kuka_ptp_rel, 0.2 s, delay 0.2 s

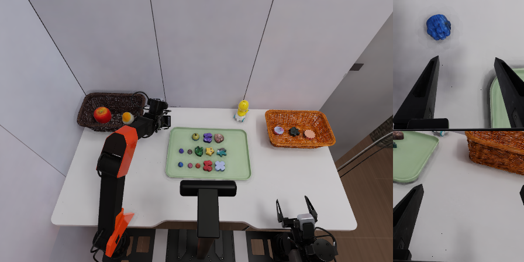R joints -1 2 -2 2 5 -11, 127 -319 125, 100 7 -6, 8 -98 19, 94. L joints -19 123 -91 12 10 -13, 517 191 71, 68 -5 -73, -3 -100 4, 55. Camera -111 29 900, 56 0 -83, 2 -100 2

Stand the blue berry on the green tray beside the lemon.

L: PTP_REL {A1 0.19, A2 1.74, A3 -3.81, A4 2.55, A5 1.18, A6 -1.01}
L: GRIP(56.4)
